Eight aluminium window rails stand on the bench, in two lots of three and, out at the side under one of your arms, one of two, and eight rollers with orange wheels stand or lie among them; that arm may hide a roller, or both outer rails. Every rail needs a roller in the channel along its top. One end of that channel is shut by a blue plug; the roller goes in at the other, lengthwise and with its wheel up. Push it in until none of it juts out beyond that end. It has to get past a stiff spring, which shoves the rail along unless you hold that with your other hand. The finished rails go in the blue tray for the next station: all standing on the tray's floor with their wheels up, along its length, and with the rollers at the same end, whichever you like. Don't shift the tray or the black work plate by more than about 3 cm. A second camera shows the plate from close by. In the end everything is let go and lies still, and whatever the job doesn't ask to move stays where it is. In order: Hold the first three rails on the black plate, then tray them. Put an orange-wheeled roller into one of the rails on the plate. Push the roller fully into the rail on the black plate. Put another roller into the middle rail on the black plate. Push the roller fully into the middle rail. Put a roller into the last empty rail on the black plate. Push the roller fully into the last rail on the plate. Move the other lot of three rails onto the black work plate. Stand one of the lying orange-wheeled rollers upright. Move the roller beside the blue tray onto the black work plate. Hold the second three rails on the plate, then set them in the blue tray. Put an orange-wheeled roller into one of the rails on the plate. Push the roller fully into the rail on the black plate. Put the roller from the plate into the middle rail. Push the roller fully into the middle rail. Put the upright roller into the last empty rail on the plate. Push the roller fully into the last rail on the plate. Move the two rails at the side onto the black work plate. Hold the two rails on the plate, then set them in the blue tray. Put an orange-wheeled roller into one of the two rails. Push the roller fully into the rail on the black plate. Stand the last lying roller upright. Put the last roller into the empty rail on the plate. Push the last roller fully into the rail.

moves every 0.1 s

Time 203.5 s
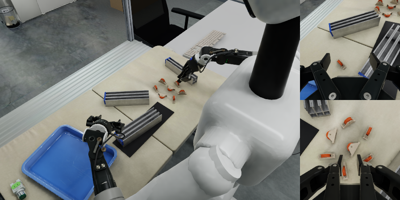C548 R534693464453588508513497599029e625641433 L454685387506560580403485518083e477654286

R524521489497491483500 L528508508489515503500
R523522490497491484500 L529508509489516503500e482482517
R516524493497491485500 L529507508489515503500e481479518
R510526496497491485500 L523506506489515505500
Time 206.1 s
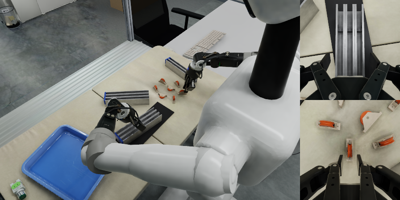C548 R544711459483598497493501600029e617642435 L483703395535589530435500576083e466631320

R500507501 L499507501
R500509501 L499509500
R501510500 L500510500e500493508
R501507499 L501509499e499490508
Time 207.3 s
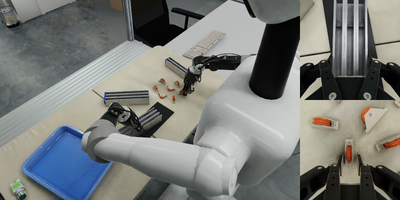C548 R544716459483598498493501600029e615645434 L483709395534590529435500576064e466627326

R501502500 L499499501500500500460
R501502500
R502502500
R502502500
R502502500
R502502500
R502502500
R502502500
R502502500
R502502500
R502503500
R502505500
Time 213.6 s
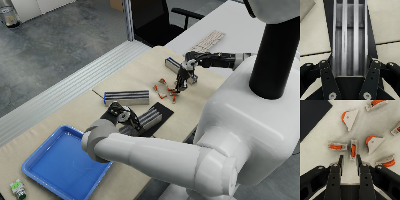C548 R533706455483598497491502600027e609644435 L483709395534590529435500576064e466627326

R501503506500507500500
R500502504500504500500
hold
hold
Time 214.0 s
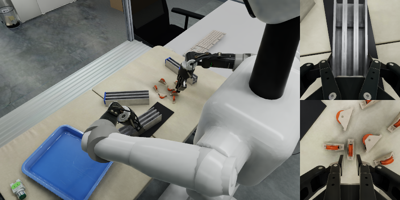C548 R533707456483599498497502600027e608645435 L483709395534590529435500576064e466627326

hold
R500507500
R500514500
R501518498
R501518498
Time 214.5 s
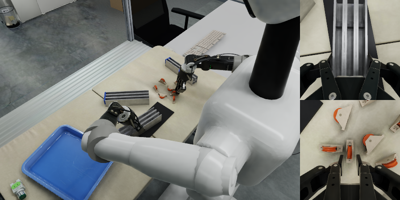C548 R533712457482598498497501600027e607646434 L483709395534590529435500576064e466627326

R501514499
R501510499
R501505499
R501502498
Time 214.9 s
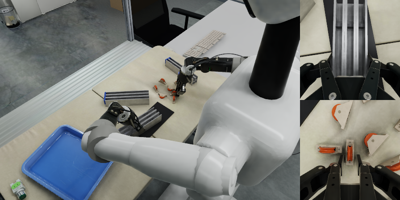C548 R533715457483598498497501600027e607647433 L483709395534590529435500576064e466627326

R500501499500500500478
R500501499500500500478
R500501499500500500488
R501501499500500500493
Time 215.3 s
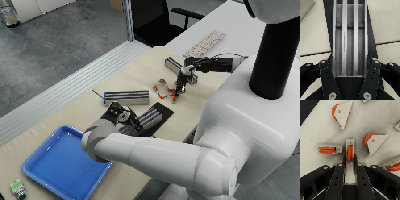C548 R533716457482598498497501600014e607647433 L483709395534590529435500576064e466627326

R501501499500500500493
R501501499500500500493
R500486498499496499490
R500472497499492499490
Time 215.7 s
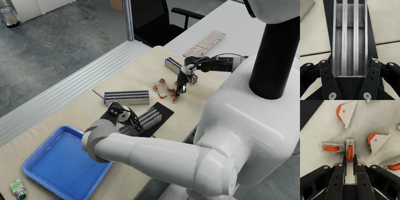C548 R533714455484599497495503600014e607647433 L483709395534590529435500576064e466627326

R489473491501487501490
R481483481501483501490
R486492484500488501490
R484496482500489501490
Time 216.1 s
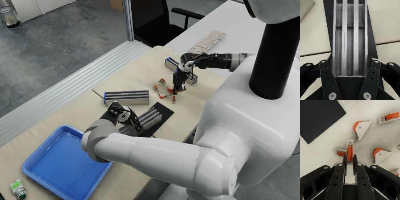C548 R528707449484598494474502597014e604645436 L483709395534590529435500576064e466627326

R480499475500485500490
R482498480500488500490
R483498481500488500490e485495504
R482499478500486500490e482494505
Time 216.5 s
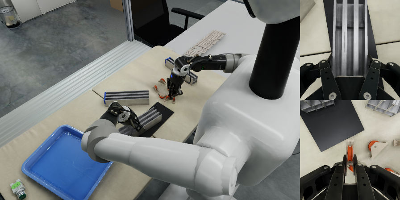C548 R522707440486599491459502591014e599645436 L483709395534590529435500576064e466627326

R484497483500489501490
R486498486500491501490
R487500486501491500490
R488500486500491500490e486493504
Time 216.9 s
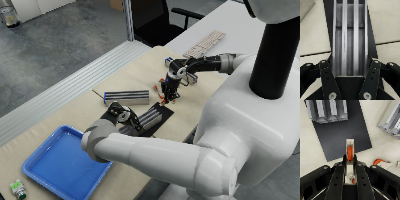C548 R515707431487598488444502583014e592645436 L483709395534590529435500576064e466627326

R490499489500493500490e488490506
R493498496501495500490
R494500496500497500490
R495501496500497500490
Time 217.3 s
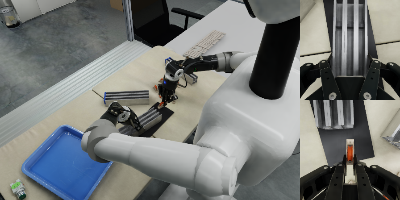C548 R513707429488598488438502579014e588643437 L483709395534590529435500576064e466627326

R494501496e493493504
R494502496500497500490e492491505
R495501498501497500490
R496500498
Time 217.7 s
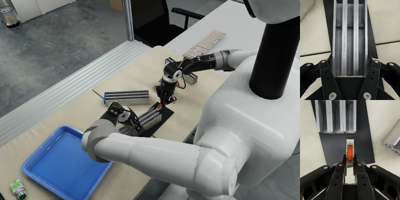C548 R511708427488598488435502576014e586641438 L483709395534590529435500576064e466627326

R498500499
Re499495503
Re499495503
R500498502
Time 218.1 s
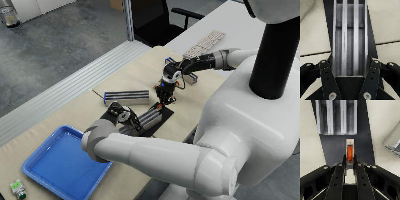C548 R510708426488598488435502576014e585640438 L483709395534590529435500576064e466627326

hold
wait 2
R498499500500502500490
R497499499500504500490
R495499497
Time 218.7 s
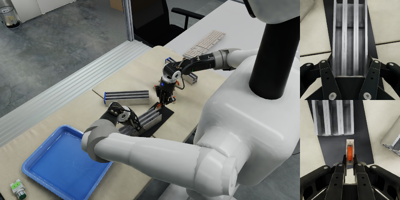C548 R510708426488599488438501578014e584640438 L483709395534590529435500576064e466627326

R494499494
R493500494e493495502
R495500497e494493503
R498499501
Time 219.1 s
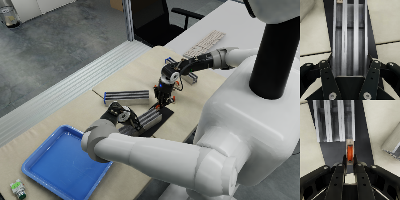C548 R508708425488599488438502578014e582639438 L483709395534590529435500576064e466627326

hold
hold
hold
R496501498
R493503495
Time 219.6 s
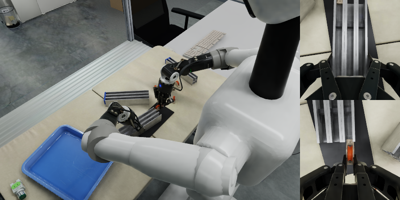C548 R507708424488598488438502579014e582639438 L483709395534590529435500576064e466627326

R488502491
R486501489
R491501493500500500514
R497501497500500500510
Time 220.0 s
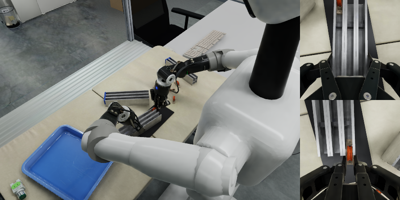C548 R503708421487598488438502579019e578640436 L483709395534590529435500576064e466627326

R500501500500500500507
hold
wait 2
R509502507500497500500
R517503513500496500500
